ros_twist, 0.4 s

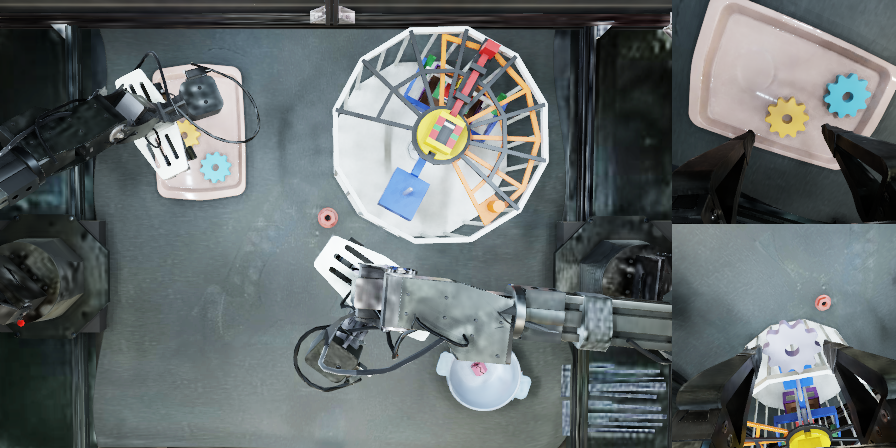R 27 -50 218, -4 6 -100, 58 81 2, 52. L 235 244 66, 9 -13 -99, -90 -42 -3, 60. Camera 113 0 897, -3 -1 -100, 0 -100 1

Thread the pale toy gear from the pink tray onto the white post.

right_twist: {linear: {x: 0.100, y: -0.053, z: 0.017}, angular: {x: -0.02, y: -0.01, z: 0.02}}
right_gripper: {position: 0.040}
left_twist: {linear: {x: 0.002, y: 0.000, z: -0.002}, angular: {x: 0.00, y: 0.00, z: 0.00}}
left_gripper: {position: 0.060}
